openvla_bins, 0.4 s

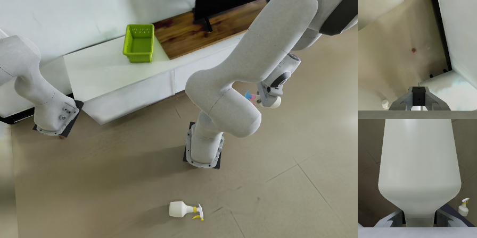R 469 -121 958, -17 57 81, -8 81 -58, 28. L -975 -71 840, 42 32 85, -1 -93 35, 0. Camera 1217, 0 -41 -91

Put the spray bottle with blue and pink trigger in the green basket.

73 59 121 128 100 82 0 173 180 184 135 160 87 0
